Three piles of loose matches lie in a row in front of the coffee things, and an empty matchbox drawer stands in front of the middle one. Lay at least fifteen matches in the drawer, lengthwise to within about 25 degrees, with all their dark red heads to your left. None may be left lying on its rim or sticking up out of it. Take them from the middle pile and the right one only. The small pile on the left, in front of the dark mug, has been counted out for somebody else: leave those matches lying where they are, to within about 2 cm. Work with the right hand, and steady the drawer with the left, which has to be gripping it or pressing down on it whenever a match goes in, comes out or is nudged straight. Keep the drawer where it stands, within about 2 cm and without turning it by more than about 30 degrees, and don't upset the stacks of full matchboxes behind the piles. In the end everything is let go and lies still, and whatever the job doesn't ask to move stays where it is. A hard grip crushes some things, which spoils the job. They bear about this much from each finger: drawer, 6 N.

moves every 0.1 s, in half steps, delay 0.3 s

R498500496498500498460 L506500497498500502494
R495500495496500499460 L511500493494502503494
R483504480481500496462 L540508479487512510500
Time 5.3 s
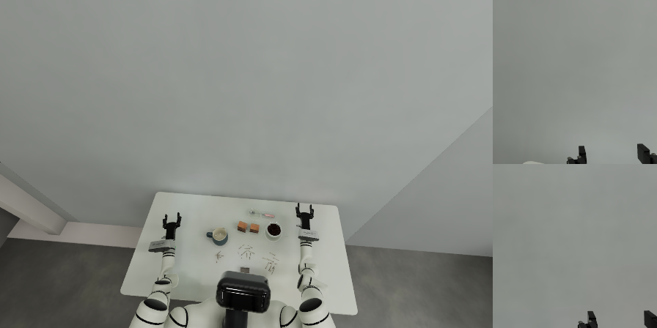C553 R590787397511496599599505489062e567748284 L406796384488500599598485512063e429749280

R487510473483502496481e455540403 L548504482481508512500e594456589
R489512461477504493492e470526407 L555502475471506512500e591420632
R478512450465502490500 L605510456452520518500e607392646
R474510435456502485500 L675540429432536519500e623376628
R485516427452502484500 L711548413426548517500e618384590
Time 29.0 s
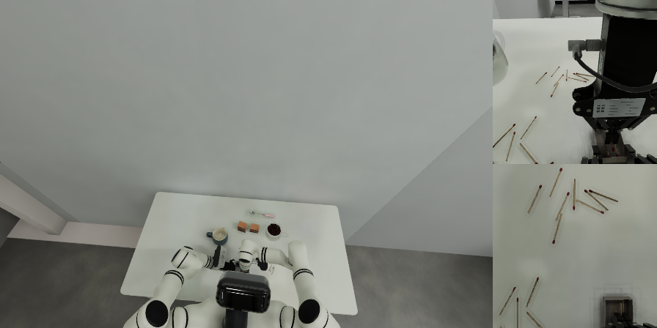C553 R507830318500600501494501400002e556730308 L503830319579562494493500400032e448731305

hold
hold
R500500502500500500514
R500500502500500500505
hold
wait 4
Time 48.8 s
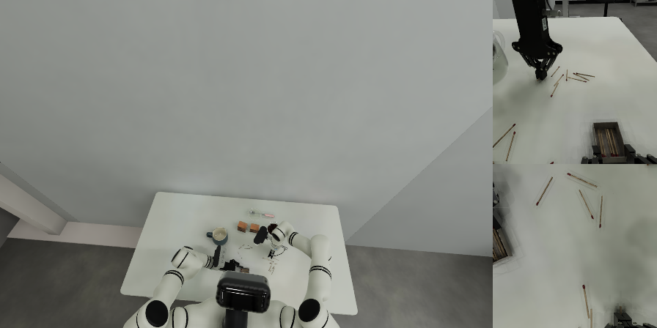C553 R545831342500600500554500584001e576719311 L503830319579562494493500400031e448731305

R441500467500602500500
R439502465500602500500e473536491
R439502465500602500500e470542486
R442506457498604500500
R440504459498604500500
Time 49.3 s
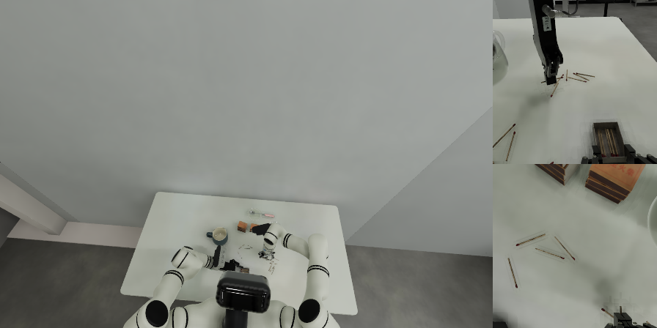C553 R533828337500600501600500509001e573721311 L503830319579562494493500400031e448731305

R439502461500604500500
R439502461500604500500
R438502459498604500500
R445506463498596500500
R451510466500588500500e458538471
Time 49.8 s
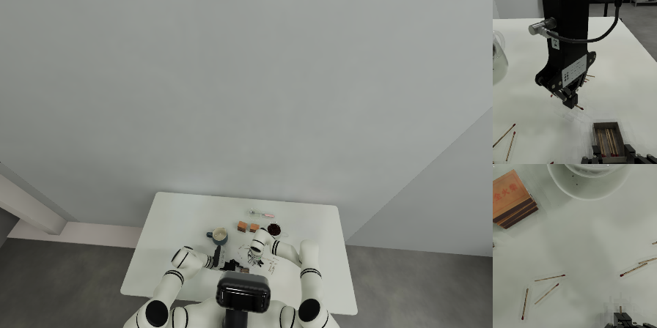C553 R520829329501600501566500424001e565729308 L503830319579562494493500400031e448731305

R466510474500556500500e471524479
R479508480498524500500
R493504493500510500500
hold
hold
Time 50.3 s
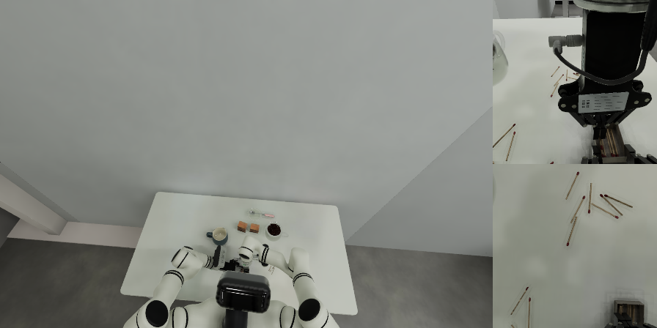C553 R508830321500600500495500400001e556736303 L503830319579562494493500400031e448731305

hold
hold
R500502500500500500514
R500502500500500500506
hold
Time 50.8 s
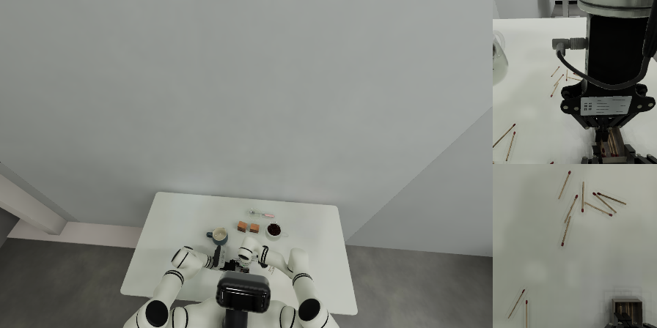C553 R508830321500600501494501400001e556736303 L503830319579562494493500400031e448731305

hold
hold
hold
hold
R508494501500486500506
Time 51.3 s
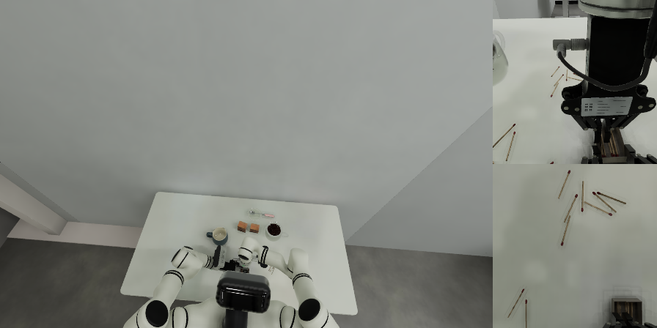C553 R508830321500600501494501400005e557736303 L503830319579562494493500400031e448731305

R517490504498474500506
R538488511500444500500
R557488519502414500500
R567490522500406500500
R569494523500406498500
R568498524502406500500
R565498522502406502500
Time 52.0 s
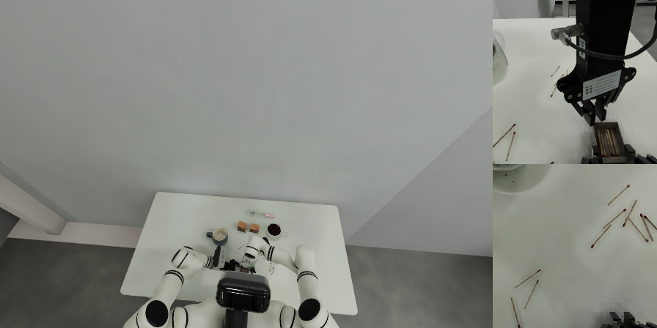C553 R517828323500600499554500416010e565731306 L503830319579562494493500400031e448731305

R569496521500406500500
R569496521500406500500
R567496522502406500500
R567496520502406500500
R567496520500404500500e541478489
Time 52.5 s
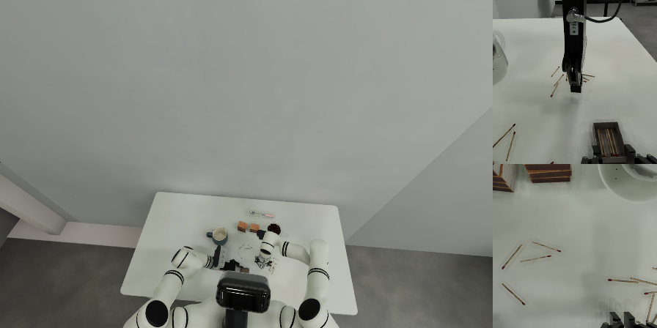C553 R532828327500600499599500486010e576724308 L503830319579562494493500400031e448731305

R567498522500406500500e539480487
R565502518500416500500
R561504517502422500500
R540504513502452500500
R523502507500480500500
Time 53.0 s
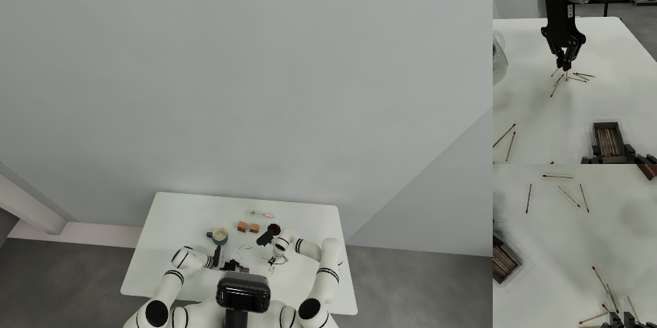C553 R550829331500600499563501578010e586717306 L503830319579562494493500400031e448731305

R506500503500492500500
R504500501
hold
hold
hold
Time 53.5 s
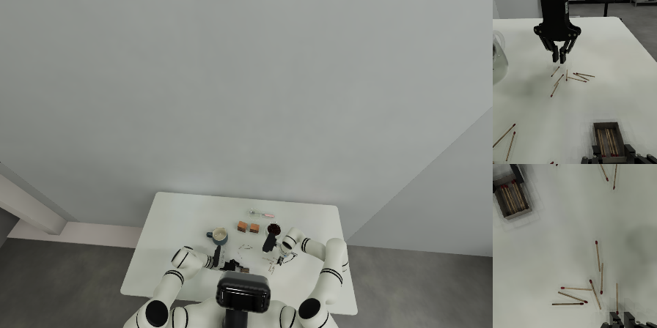C553 R555829333500600500542500591010e589715306 L503830319579562494493500400031e448731305

R487506508
R475512513
R469516510
R473516507
R484514504
R492512501
R498508500
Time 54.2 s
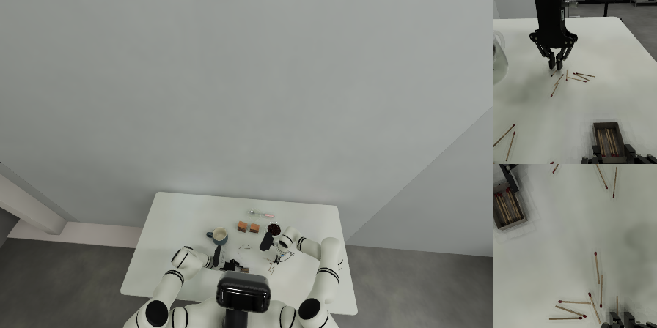C553 R552832335500600500543500590010e586717307 L503830319579562494493500400031e448731305

R498504500e501512492
R498504500500500500495e501512492
R499506496500500500495
R502504498500500500495
hold
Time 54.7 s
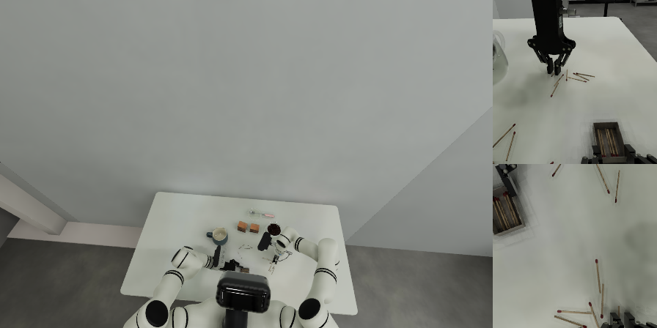C553 R550834336500600500542500591009e584719307 L503830319579562494493500400031e448731305

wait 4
R502490498
R502480498
R489472495500522500500
R475470495500546500500
R454480486500574502500
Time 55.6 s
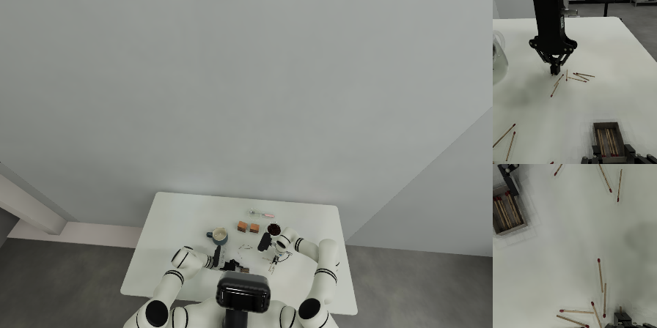C553 R550833335500600500542500591001e584720306 L503830319579562494493500400031e448731305

R441492477500600500500
R429500469500604500500
R428500469500604502500
R428500469500606502500e462552483
R429500467500606500500e455556478
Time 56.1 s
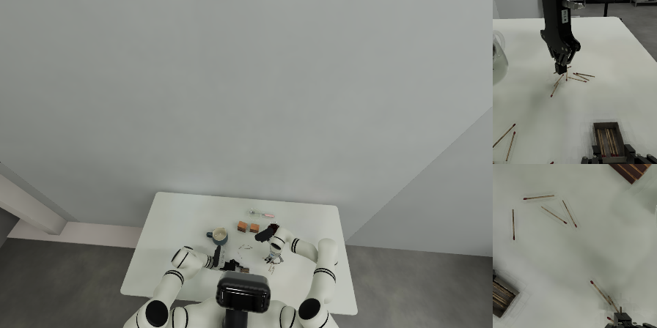C553 R542829332501600500591499542001e581721307 L503830319579562494493500400031e448731305

R428502461498606502500
R427502463499606504500
R429502465498606502500
R429502463498608500500
R435504466498598502500
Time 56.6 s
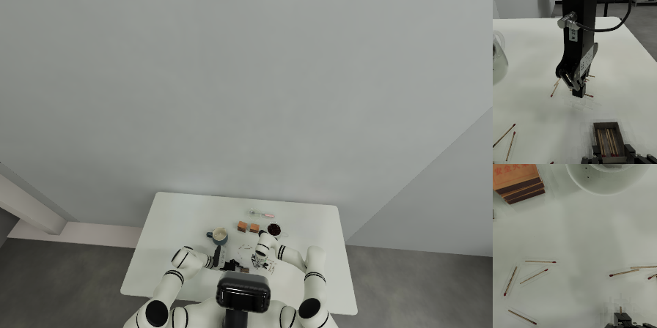C553 R525829325500600501581500441001e570733303 L503830319579562494493500400031e448731305

R439508467498588502500
R461508479498558500500
R474504485498526500500
R491502495500512500500e497492510
R496500499e504490514
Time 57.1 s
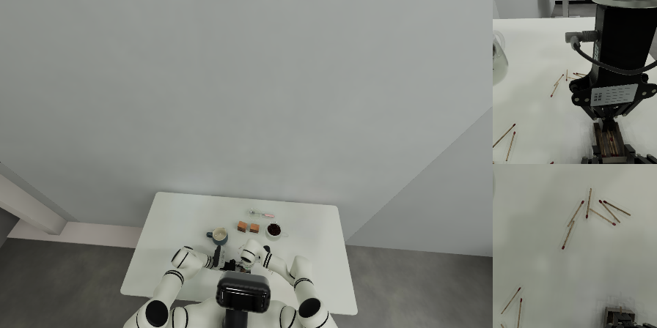C553 R509830317500600500499500400001e557742297 L503830319579562494493500400031e448731305

R501498506
R499498504
R499498504
hold
hold
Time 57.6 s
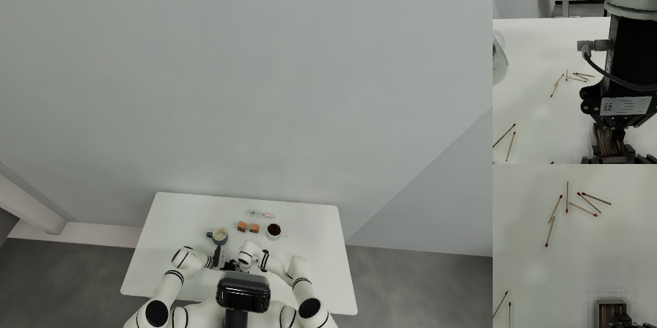C553 R508831316500600500494500400001e556742297 L503830319579562494493500400031e448731305

hold
hold
R500500500500500500507
R500500500500500500507
R500500500500500500505
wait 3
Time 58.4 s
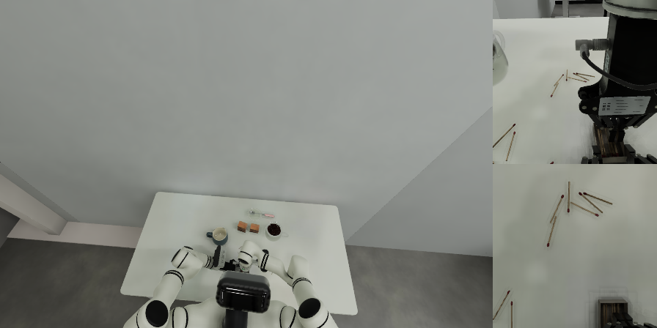C553 R508830317500600500494500400004e556741297 L503830319579562494493500400031e448731305

R500490502500492500507
R501480504500484500507
R504474520500450502500
R508474531502418502500e518454546
R513486543504408501500e516450546
R512492547504402501500
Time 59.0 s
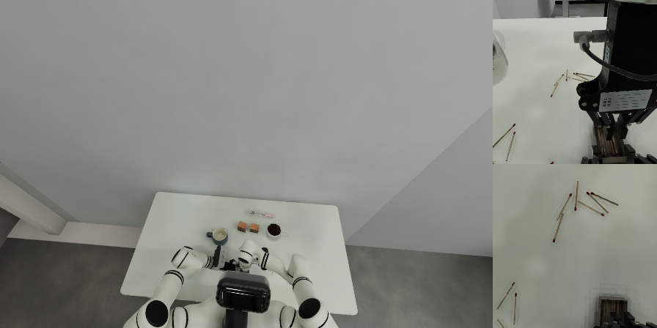C553 R508827318499600499514499401010e557739300 L503830319579562494493500400031e448731305

R514498547504402499500
R512500545504402499500
R512500545506402501500
R511498543506402501500
R513498543506402499500
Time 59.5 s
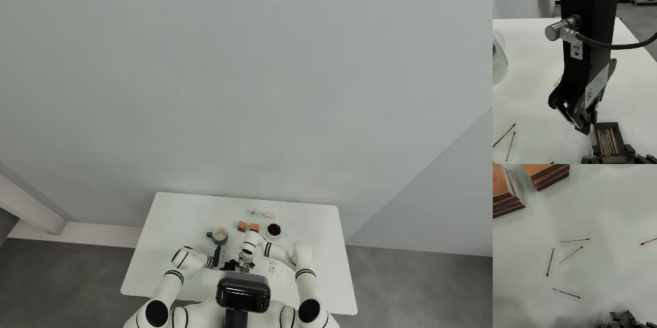C553 R510825328497600500589503455010e559729309 L503830319579562494493500400031e448731305

R511500543506404499500
R511500543506402499500
R511500543506402499500
R511500543506404499500
R511502541506404499500e492500501
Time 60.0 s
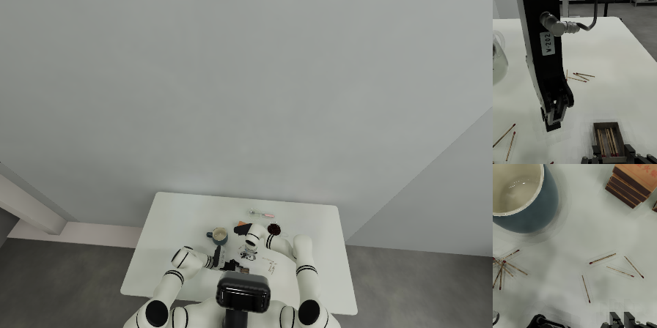C553 R512825338495600502587503549010e559723312 L503830319579562494493500400031e448731305

R511510537506412499500e488508498
R509520527506420499500
R504520516504450499500
R499514508502478500500
R498508500500490500500
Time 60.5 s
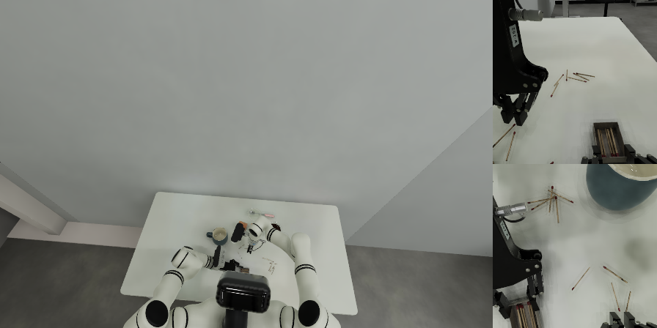C553 R514826348494600503523499597010e557722313 L503830319579562494493500400031e448731305

R500504498
hold
hold
hold
hold
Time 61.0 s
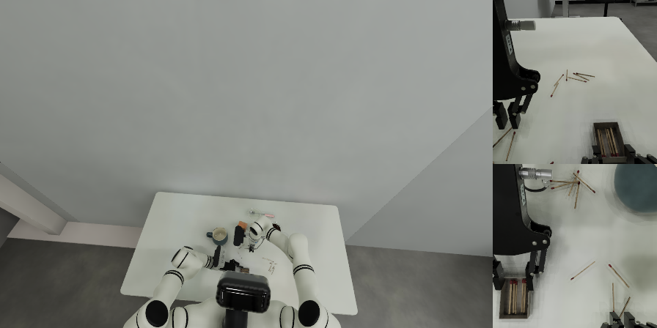C553 R515829350493600503505497600010e554723313 L503830319579562494493500400031e448731305

R486510498
R471516498
R466516498
R471516498
R484514498
R492512497
R498508498
R498504500
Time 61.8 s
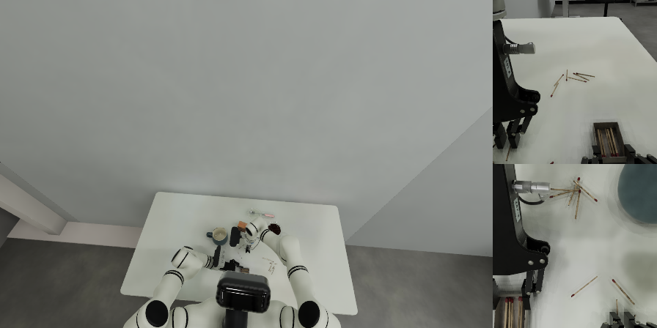C553 R510832350493600503505497600010e547724312 L503830319579562494493500400031e448731305

R498506500500500500495
R498506498500500500495
R498506500500500500495
R502504502
hold
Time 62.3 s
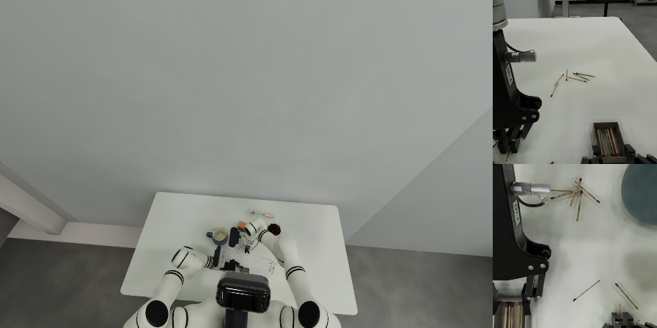C553 R509834350493600503505498600004e544725311 L503830319579562494493500400031e448731305

hold
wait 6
R500486502
R500466502
R505456493500522498500
R509456489498544498500
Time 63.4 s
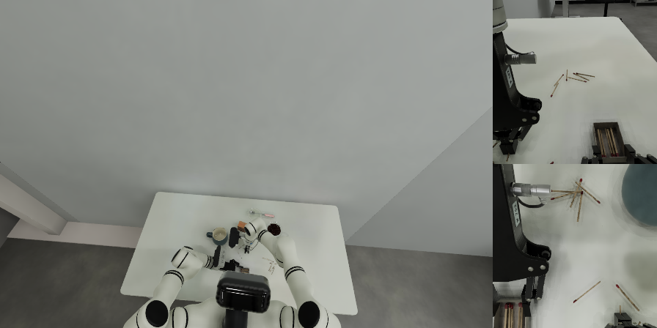C553 R508833349493600502505498600001e545724311 L503830319579562494493500400031e448731305

R507474475496572499500
R508492467494600497500
R505500459494604497500
R503500459496604497508
R501500458496604497500
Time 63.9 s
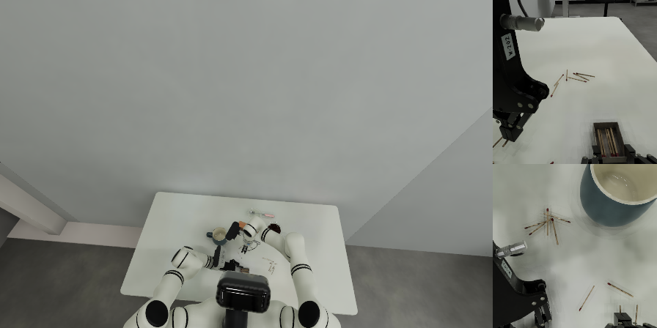C553 R508825345494600503550501587001e552722313 L503830319579562494493500400031e448731305

R498502456496606497500
R498502454498606496500
R498502454498604496500
R498502454499604496500e497536476
R498502454499606496500e494536472
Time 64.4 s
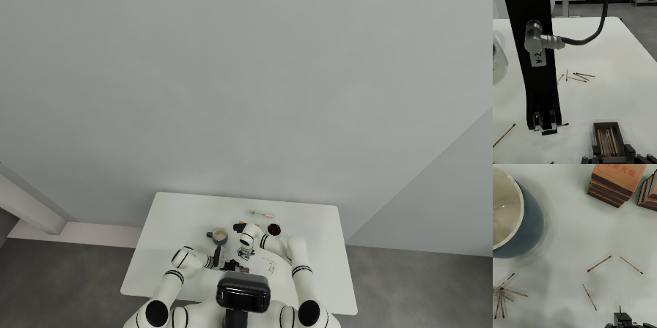C553 R509825334500600502599500488001e553726311 L503830319579562494493500400031e448731305

R498506450499606496500
R496506452501606496500
R496514454503596496500
R497522458503588496500
R496522470502556498500
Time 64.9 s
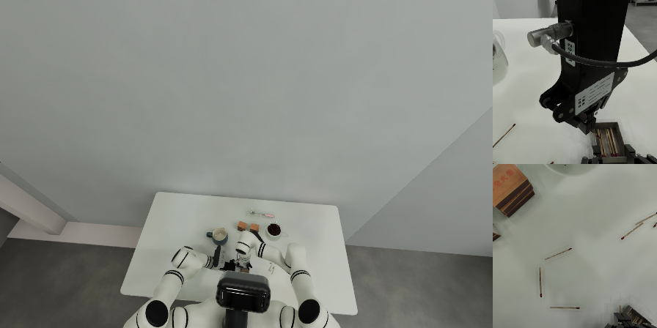C553 R508826324505600501539499408001e552733305 L503830319579562494493500400031e448731305

R498518482500526500500e498500500
R501510494500512500500e501492510
R502502504
R502500504
hold
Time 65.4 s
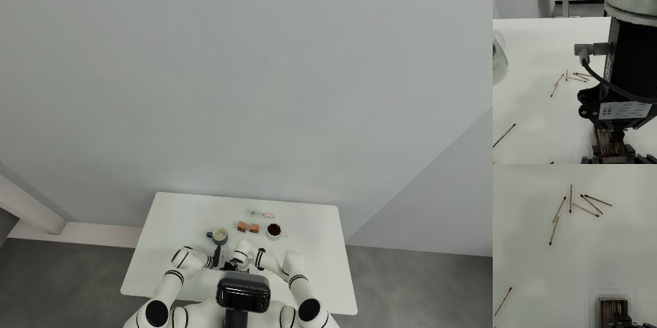C553 R507830317506600499495500400001e550738301 L503830319579562494493500400031e448731305

hold
hold
R502500502500500498514
R502500502500500498506
hold
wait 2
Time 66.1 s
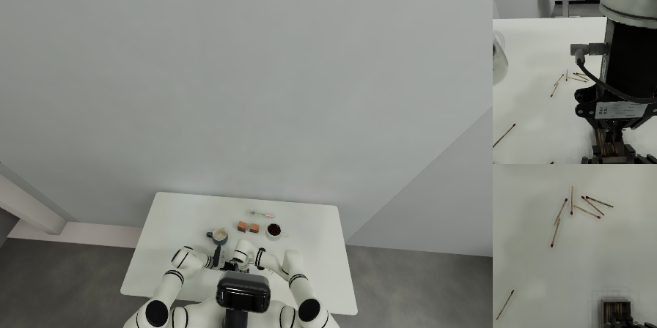C553 R508830318507600500494500400009e550737301 L503830319579562494493500400031e448731305

hold
hold
R501490504500494502506
R501480506500486502506
R509476523498452502500
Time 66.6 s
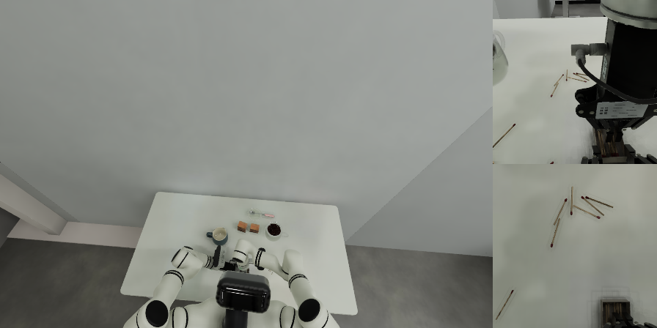C553 R508830318507600499494500400005e551737302 L503830319579562494493500400031e448731305

R513476539497422504500e521458538
R517486552501412504500e523456537
R517494556501406504500
R519498552501406504500
R519498552501408504500
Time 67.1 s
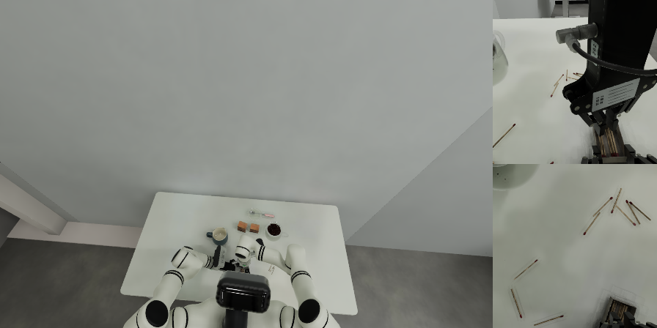C553 R509826321505600499538497408010e553732306 L503830319579562494493500400031e448731305

R519498552502408504500
R519498552502408504500
R518498550502406502500
R519498552504408503500
R516498550506408503500
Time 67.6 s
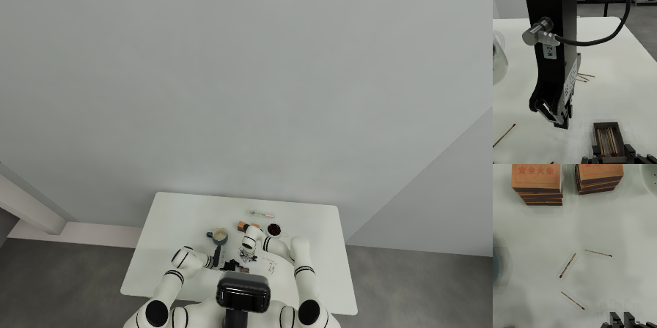C553 R513826334500600501599501486010e558725312 L503830319579562494493500400031e448731305

R520502550506408501500
R516508546506414501500
R515516542506424501500
R511516527504452501500e491514493
R503514512502480500500
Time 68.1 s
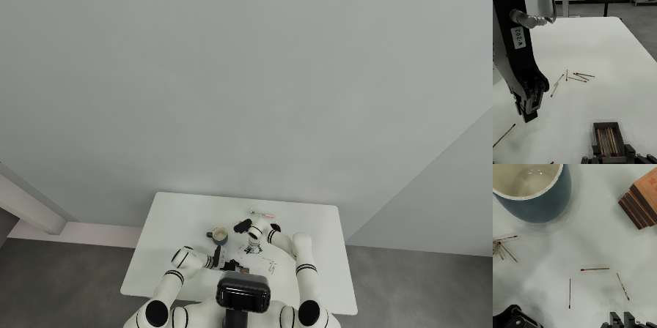C553 R517826346495600503572501569010e559722313 L503830319579562494493500400031e448731305

R502510500500492500500
R500504500
hold
hold
hold
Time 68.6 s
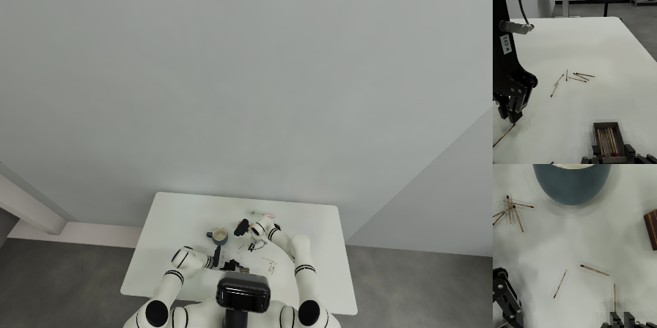C553 R518829350494600504553500585010e557723313 L503830319579562494493500400031e448731305

hold
R489508507
R477514513
R469516512
R471516510
R482514504
R492512499
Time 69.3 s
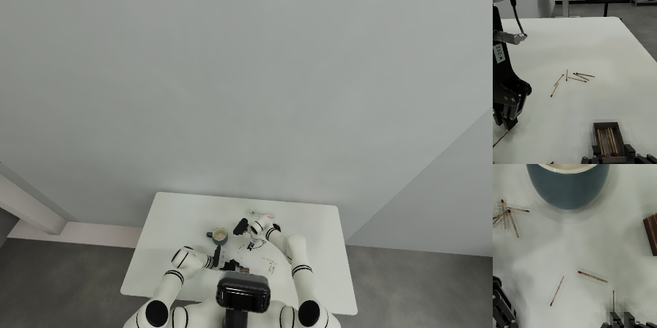C553 R515831353494600504553500585010e552724312 L503830319579562494493500400031e448731305

R498508498
R498504498
R498504500500500500495
R498506500500500500495
R498504500502500500495
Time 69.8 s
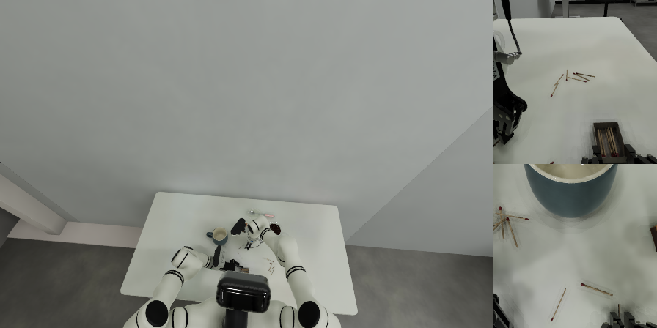C553 R513833353494600504553500585010e545725311 L503830319579562494493500400031e448731305

R500504502
Re492498499
hold
hold
R500502502500500500508
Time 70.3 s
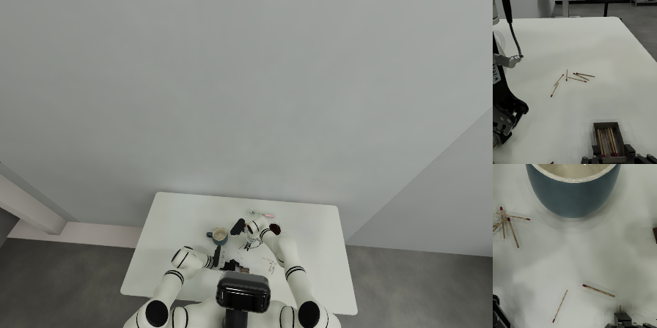C553 R513834353494600503553500585001e544725311 L503830319579562494493500400031e448731305

hold
hold
hold
hold
R500484502
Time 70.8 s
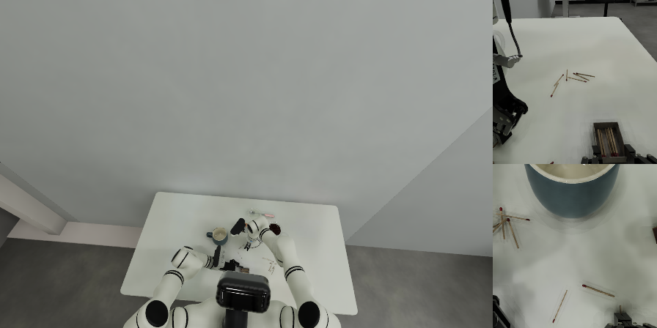C553 R513834353494600503554501584001e544724311 L503830319579562494493500400031e448731305

R500466502
R505456493500520498500
R506456485498542496500
R502474469496568497500
R499492460496594497500
R498500452496600497500
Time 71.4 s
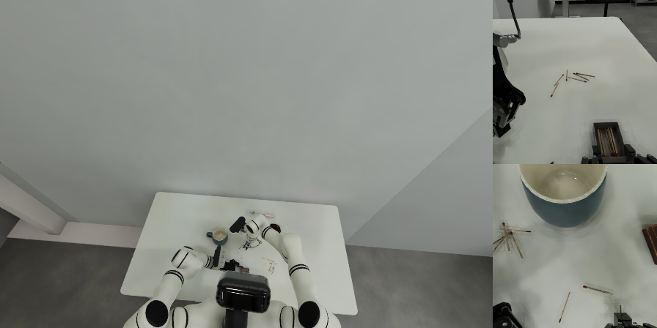C553 R512826350494600503568502574001e550722313 L503830319579562494493500400031e448731305

R496500450496602497500
R496500450498602496500
R493500448498600496500e502528484
R491500447499600496500e499534480
R493504444499602496500
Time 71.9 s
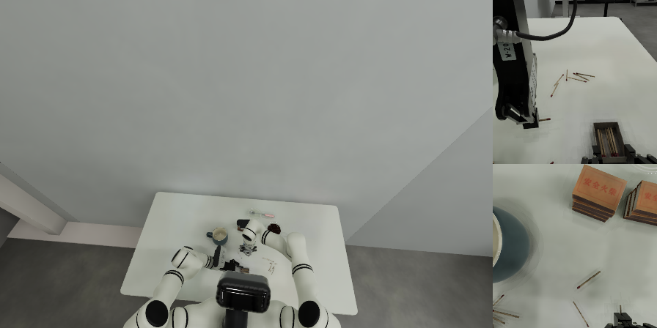C553 R511825339500600502599501483001e553723313 L503830319579562494493500400031e448731305

R489506443499600496500
R491506447501602496500
R489514449501592496500
R490522453501584496500
R494522467502554498500
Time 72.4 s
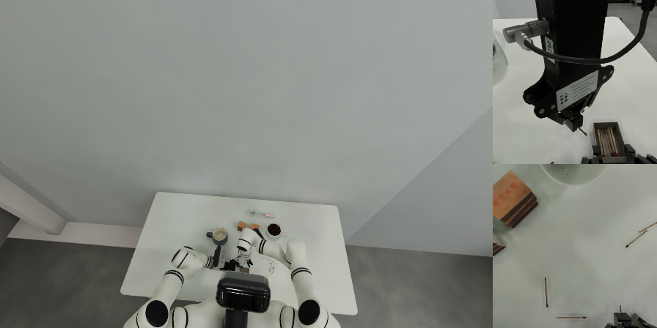C553 R509825328504600501547499411001e553729309 L503830319579562494493500400031e448731305

R497520478500524498500
R499510492500510500500
R498504496e501492506
Re501490508
R501498506
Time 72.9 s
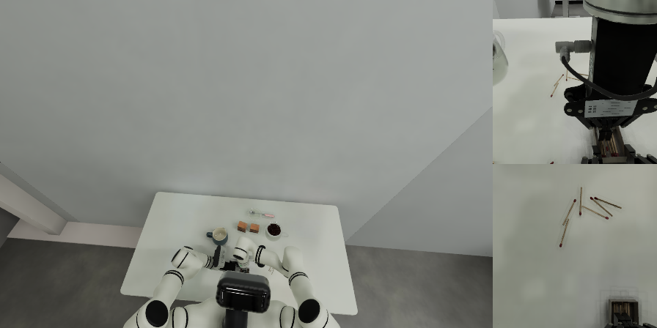C553 R508830320507600499494500400001e550735304 L503830319579562494493500400031e448731305

R502498504
hold
hold
hold
hold
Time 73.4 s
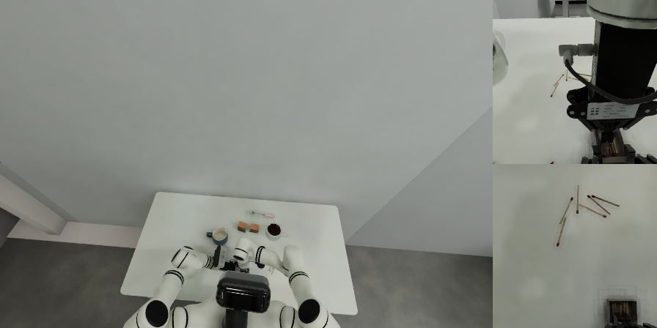C553 R508830320506600499494500400001e550734305 L503830319579562494493500400031e448731305

R500500500500500498514
R500500500500500498506
hold
hold
hold
hold
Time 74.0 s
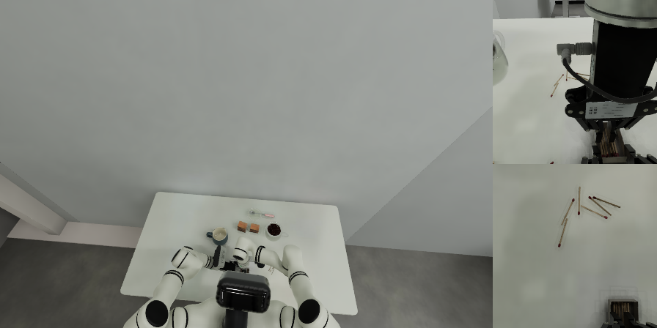C553 R508830320507600500494500400008e550734305 L503830319579562494493500400031e448731305

hold
R507490505500502502506
R513482510500504502506
R552478542502518504500
R583476568503528508500
R603494580503532506500
R598512574503532506500
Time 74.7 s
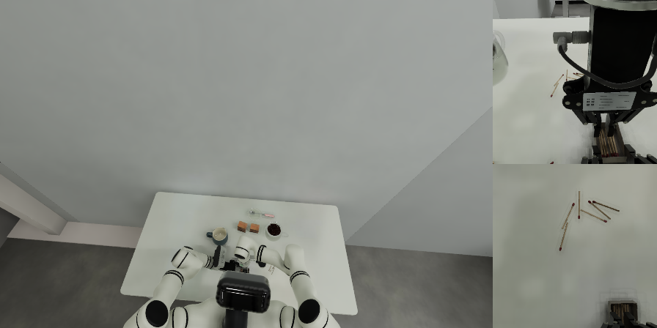C553 R511827322505600499490500401010e555733305 L503830319579562494493500400031e448731305

R567520548501522504500
R540520527500512502500
R511510511
R504502503
hold
